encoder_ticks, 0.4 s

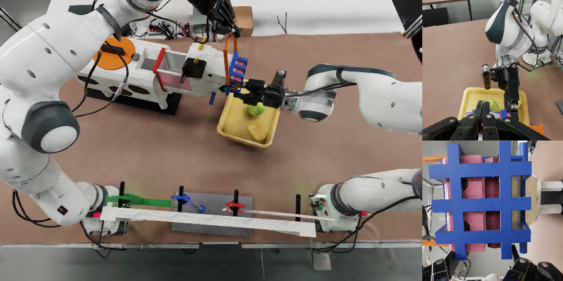R joints 8 -9 27 -150 136 114 -62, 386 -74 340, 26 97 1, 0 0 -100, 64. L joints -39 18 -2 -71 -45 110 73, 461 -62 537, -19 -69 -70, -97 26 1, 0. Camera -85 10 1040, 35 2 -94, 0 -100 -2
2143,1943,2350,337,3595,3348,1343,64,1602,2258,2026,1242,1541,3300,2878,0

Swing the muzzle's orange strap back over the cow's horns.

2147,1968,2358,356,3599,3357,1332,24,1642,2160,2040,1067,1477,3332,2990,0
